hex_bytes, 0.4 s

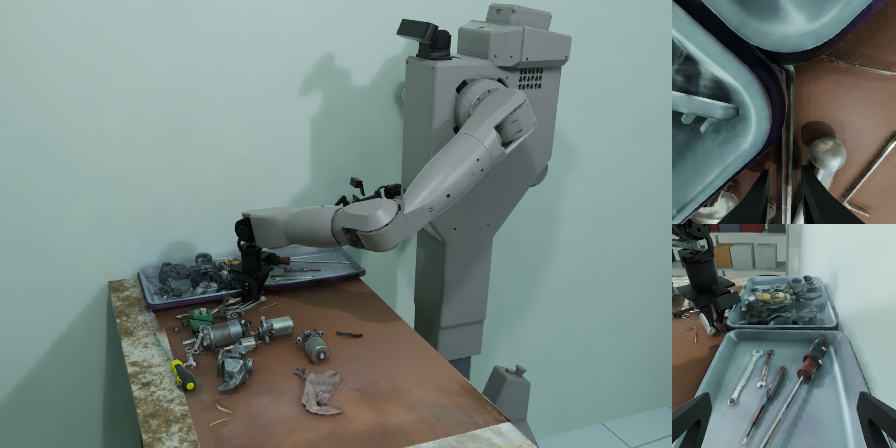R 1 706 1998, -91 21 -36, -36 0 93, 89. L -235 849 1726, -1 100 0, 91 1 -42, 19. Camera 868, 0 34 94, 100 0 0

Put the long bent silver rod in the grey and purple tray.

80080080080080080002A7F77FF824800800800CA8
